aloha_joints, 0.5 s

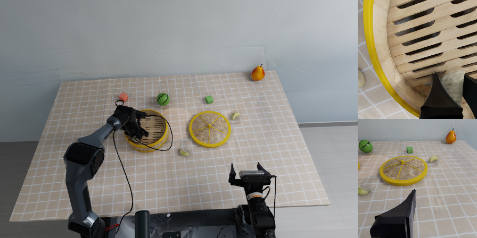R joints -1 0 0 -6 25 4, 171 -313 141, 93 -7 -36, -6 -100 3, 100. L joints -19 118 -87 -1 60 4, 391 152 44, 3 -2 -100, -40 -92 1, 31. Camera -89 -42 933, 54 -2 -84, -6 -100 -2
[-0.333, 2.062, -1.522, -0.016, 1.042, 0.070, 0.31, -0.018, -0.002, 0.009, -0.101, 0.433, 0.070, 1.00]

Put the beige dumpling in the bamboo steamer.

[-0.333, 2.062, -1.526, -0.010, 1.042, 0.068, 0.43, -0.018, -0.002, 0.009, -0.101, 0.433, 0.070, 1.00]
